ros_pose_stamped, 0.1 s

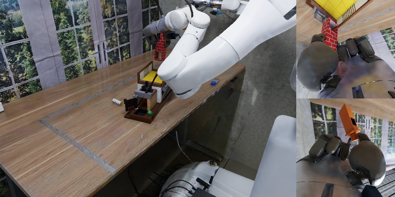R 642 -537 330, 55 42 -72, -81 48 -34, 20, tips -67 -145 228, -65 -175 228, -38 -144 129, -10 -143 128, 2 -156 117. L 520 -43 254, 11 -35 -93, 98 17 5, 40, tips -66 139 223, -67 191 224, -30 148 125, -9 148 127, 6 160 114. Camera -58 863 550, 51 -71 -48, -81 -58 0
right_pose: {position: {x: 0.6420, y: -0.5370, z: 0.3301}, orientation: {x: -0.511, y: 0.775, z: 0.024, w: 0.370}}
right_gripper: {position: 0.0197}
right_thumb: {thumb_x: -0.0667, thumb_y: -0.1452, thumb_z: 0.2277}
right_index: {index_x: -0.0649, index_y: -0.1747, index_z: 0.2276}
right_middle: {middle_x: -0.0383, middle_y: -0.1436, middle_z: 0.1287}
right_ring: {ring_x: -0.0105, ring_y: -0.1432, ring_z: 0.1284}
right_little: {little_x: 0.0017, little_y: -0.1560, little_z: 0.1170}
left_pose: {position: {x: 0.5204, y: -0.0429, z: 0.2539}, orientation: {x: 0.636, y: 0.749, z: -0.099, w: 0.158}}
left_gripper: {position: 0.0400}
left_thumb: {thumb_x: -0.0665, thumb_y: 0.1393, thumb_z: 0.2235}
left_index: {index_x: -0.0665, index_y: 0.1910, index_z: 0.2242}
left_middle: {middle_x: -0.0303, middle_y: 0.1484, middle_z: 0.1245}
left_ring: {ring_x: -0.0090, ring_y: 0.1482, ring_z: 0.1270}
left_little: {little_x: 0.0065, little_y: 0.1599, little_z: 0.1137}

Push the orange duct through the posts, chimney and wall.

right_pose: {position: {x: 0.6415, y: -0.5362, z: 0.3287}, orientation: {x: -0.487, y: 0.784, z: 0.042, w: 0.381}}
right_gripper: {position: 0.0036}
right_index: {index_x: -0.0649, index_y: -0.1746, index_z: 0.2275}
right_middle: {middle_x: -0.0383, middle_y: -0.1437, middle_z: 0.1286}
left_pose: {position: {x: 0.5217, y: -0.0621, z: 0.2366}, orientation: {x: 0.624, y: 0.752, z: -0.126, w: 0.173}}
left_gripper: {position: 0.0251}
left_thumb: {thumb_x: -0.0665, thumb_y: 0.1392, thumb_z: 0.2235}
left_index: {index_x: -0.0665, index_y: 0.1911, index_z: 0.2242}
